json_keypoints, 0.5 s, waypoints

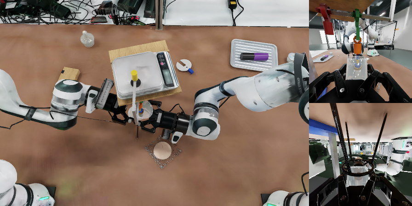R 351 98 164, 19 98 8, -98 20 -3, 69. L 343 71 198, -24 -97 -10, -97 24 0, 82. Camera 3 0 1023, 42 2 -91, 3 -100 -1
{"right": {"points": [327.8, -19.6, 153.6, 394.5, 88.9, 165.1, 307.7, 106.4, 162.5]}, "left": {"points": [371.5, 187.4, 210.4, 293.4, 83.7, 198.0, 392.6, 59.3, 197.8]}}

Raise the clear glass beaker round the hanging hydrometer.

{"right": {"points": [325.0, -23.5, 164.5, 371.4, 89.7, 162.4, 324.5, 98.8, 161.1]}, "left": {"points": [370.1, 186.4, 214.0, 292.7, 83.0, 197.2, 391.4, 59.0, 196.9]}}
